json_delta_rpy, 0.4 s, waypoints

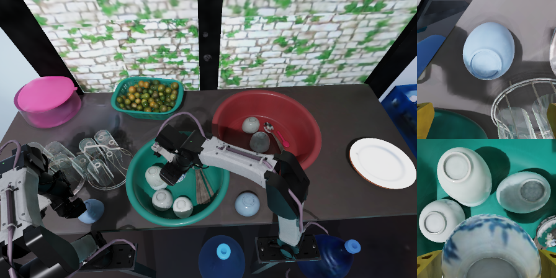R 250 62 144, 21 34 -91, 81 -58 -3, 73. L 156 390 148, 6 -7 -100, 74 67 0, 93. Camera -125 -46 865, 57 -1 -82, -4 -100 -1

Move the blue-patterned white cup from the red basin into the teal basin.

{"right": {"position": {"x": -2.1, "y": -2.9, "z": -47.8}, "rotation": {"roll": -0.9, "pitch": -1.4, "yaw": -3.5}, "grip": 0.34}, "left": {"position": {"x": 0.1, "y": -0.1, "z": -0.2}}}
